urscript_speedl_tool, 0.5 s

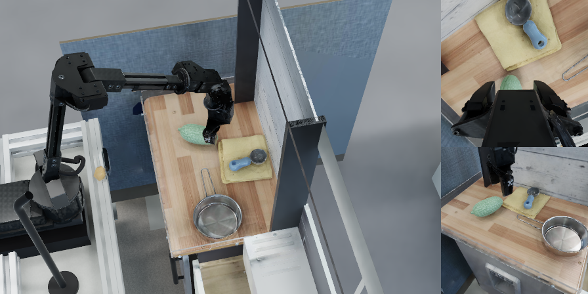R -7 1120 746, 1 100 0, -33 1 -95, 50. Camera 1198, 0 85 53, 100 0 0

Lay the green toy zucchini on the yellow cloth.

speedl(in_tool([-0.056, -0.007, 0.013, 0.01, -0.01, -0.08]), a=5)
rq_move(1)
